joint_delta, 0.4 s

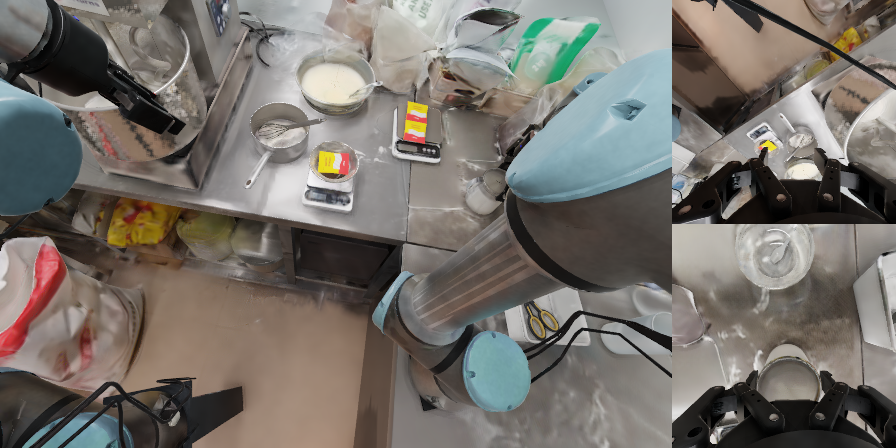R joints 40 -85 122 -128 -90 -115, 394 -564 88, 1 0 -100, -91 42 -1, 87. L joints 60 -109 109 -114 -101 23, 433 151 371, 25 -36 -90, 82 57 0, 68. Camera 57 -2 740, 40 -16 -90, -18 -98 10

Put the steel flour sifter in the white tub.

R509501503496500511500
